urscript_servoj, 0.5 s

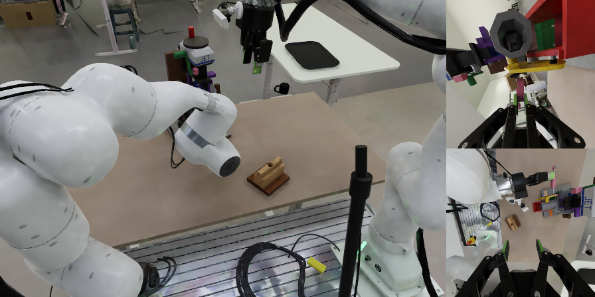R joints 68 -8 -27 -91 1 86 -50, 381 -79 406, -2 9 -100, 100 6 -2, 67. L joints -42 -7 -10 -144 106 110 -39, 494 129 226, 97 24 -8, -12 18 -98, 18. Camera -397 231 834, 72 -21 -66, -28 -96 0
servoj([1.1819, -0.1449, -0.4716, -1.5851, 0.0097, 1.4950, -0.8812]) # right
rq_move(60) # right
servoj([-0.7317, -0.1200, -0.1831, -2.5157, 1.8476, 1.9168, -0.6753]) # left
rq_move(204) # left

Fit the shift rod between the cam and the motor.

servoj([-0.7306, -0.1590, -0.1746, -2.4985, 1.8369, 1.9488, -0.3335]) # left
rq_move(255) # left
